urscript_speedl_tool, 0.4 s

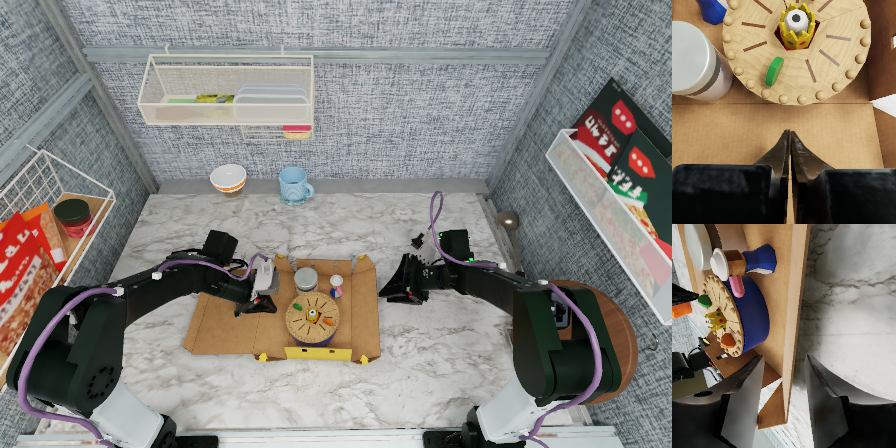R 139 727 397, -74 60 30, 65 76 5, 34. L -141 731 357, 81 59 -2, -3 1 -100, 0. Camera 806, 1 76 65, 100 -1 0

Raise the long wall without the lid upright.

speedl(in_tool([0.007, 0.017, 0.008, -0.01, 0.01, 0.09]), a=5) # right
rq_move(153) # right
speedl(in_tool([-0.002, 0.000, -0.001, 0.00, 0.00, 0.00]), a=5) # left
rq_move(255) # left
